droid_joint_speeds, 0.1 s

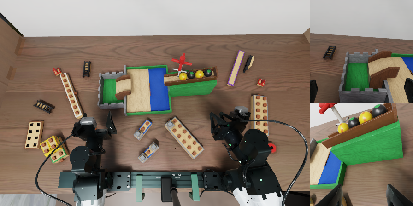R joints 10 22 16 -17 -8 20, 239 -186 179, 87 28 -40, 13 -92 -37, 44. L joints 3 0 1 -8 1 -3, 240 263 183, 99 5 -14, 6 -100 6, 91. Camera 60 37 806, 34 2 -94, 0 -100 -2

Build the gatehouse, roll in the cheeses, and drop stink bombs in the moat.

[0.30, 0.53, 0.38, -0.29, -0.01, 0.51, 0.52, 0.00, 0.00, 0.00, 0.00, 0.00, 0.00, 0.00]
